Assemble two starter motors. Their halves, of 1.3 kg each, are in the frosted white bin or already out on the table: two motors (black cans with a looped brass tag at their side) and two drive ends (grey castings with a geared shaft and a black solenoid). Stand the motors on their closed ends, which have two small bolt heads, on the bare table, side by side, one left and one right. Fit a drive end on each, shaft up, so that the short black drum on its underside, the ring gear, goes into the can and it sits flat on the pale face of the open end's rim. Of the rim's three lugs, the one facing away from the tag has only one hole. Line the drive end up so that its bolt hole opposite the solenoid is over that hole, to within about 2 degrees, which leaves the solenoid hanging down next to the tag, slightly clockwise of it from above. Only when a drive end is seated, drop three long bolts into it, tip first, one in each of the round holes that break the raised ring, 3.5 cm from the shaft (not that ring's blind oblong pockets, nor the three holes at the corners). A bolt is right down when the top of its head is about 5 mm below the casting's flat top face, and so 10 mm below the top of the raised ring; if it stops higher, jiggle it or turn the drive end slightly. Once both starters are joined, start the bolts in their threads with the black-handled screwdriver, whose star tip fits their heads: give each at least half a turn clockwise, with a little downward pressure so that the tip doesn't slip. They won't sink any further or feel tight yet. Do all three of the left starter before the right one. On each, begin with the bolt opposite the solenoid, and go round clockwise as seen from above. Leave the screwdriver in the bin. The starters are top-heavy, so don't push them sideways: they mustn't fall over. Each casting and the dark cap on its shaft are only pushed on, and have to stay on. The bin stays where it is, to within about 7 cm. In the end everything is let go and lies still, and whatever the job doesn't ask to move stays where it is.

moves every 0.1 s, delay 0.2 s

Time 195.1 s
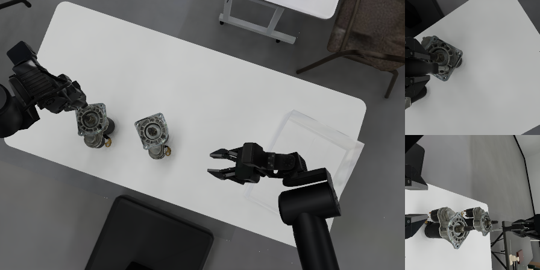C584 R503719253414550505516517597035e557674166 L413718294500600503580498560023e350632242

L498503500499518501490
L498503500499519501490
L499504500499519501490e509494503
L499503499500518500490e511492503
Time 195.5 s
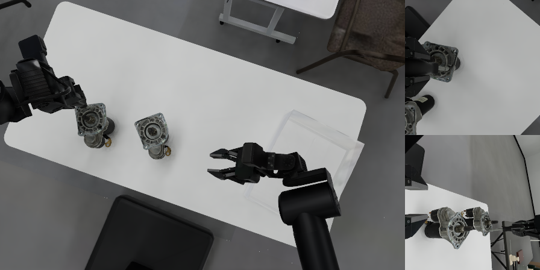C584 R503719253414550505516517597035e557674166 L413718294500600502593499536023e350633242

L498503500500510501490
L498502501
L498501500
L498501500
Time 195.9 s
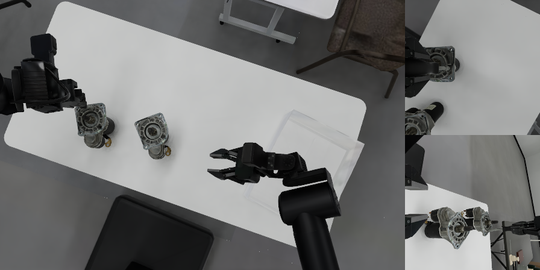C584 R503719253414550505516517597035e557674166 L413718294500600502599499516023e353631243

L500500500
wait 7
L500492500
L500483499501500500490
L501471500502493499490
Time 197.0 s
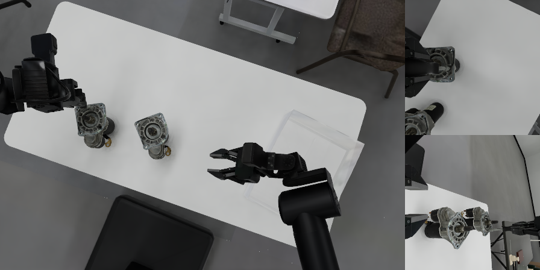C584 R503719253414550505516517597035e557674166 L413717294500600501599500517023e353631243

L502463501501485498490
L502461501501476498490e495477486
L502461501501469498490e497475485
L501470499502461499490
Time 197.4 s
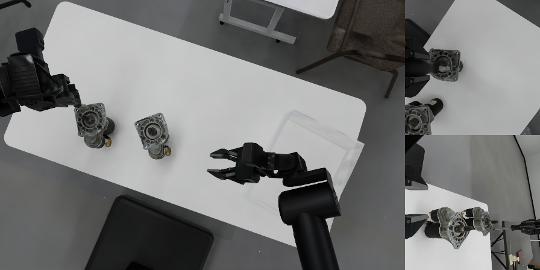C584 R503719253414550505516517597035e557674166 L412707293500600501594500533023e351627240

L503479498502454499490
L504489494501452499490
L507493495502452499490
L507496493502452499490
